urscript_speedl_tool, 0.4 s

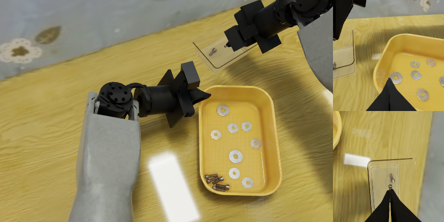R 150 566 416, -51 85 14, -46 -40 79, 2. L 84 587 290, 88 40 27, 28 2 -96, 0. Camera 662, 0 92 40, 100 0 0

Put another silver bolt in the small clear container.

speedl(in_tool([-0.052, 0.037, 0.008, 0.06, 0.02, 0.18]), a=5) # right
rq_move(255) # right
speedl(in_tool([-0.001, 0.000, 0.000, 0.00, 0.00, 0.00]), a=5) # left
rq_move(255) # left
